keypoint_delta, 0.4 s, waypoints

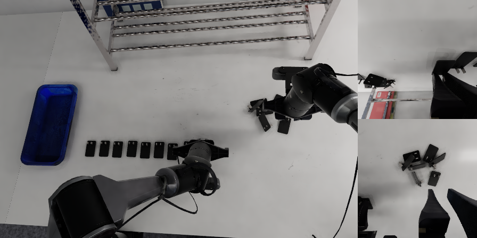R 187 731 307, -2 99 10, 100 2 -8, 33. L -42 787 257, 4 81 58, -100 -1 8, 15. Camera 823, -13 91 39, 99 14 0

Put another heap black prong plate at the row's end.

R504514506513501506499500483 L497511497505502497493502499
